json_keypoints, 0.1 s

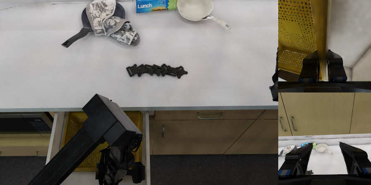R 293 -294 463, 100 -1 4, -1 -100 -1, 67. L 203 180 -97, 26 38 -89, -96 2 -27, 11. Camera -15 15 845, 50 1 -87, -1 -100 -2
{"right": {"points": [173.5, -291.8, 457.4, 294.0, -250.0, 463.1, 292.8, -337.0, 462.2]}, "left": {"points": [171.1, 135.3, 9.7, 187.8, 180.7, -101.2, 217.6, 179.9, -92.7]}}

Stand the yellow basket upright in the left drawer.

{"right": {"points": [173.6, -291.8, 457.4, 294.0, -250.0, 463.2, 292.8, -337.0, 462.3]}, "left": {"points": [189.7, 142.5, 4.7, 209.6, 190.8, -103.7, 228.9, 190.7, -98.4]}}
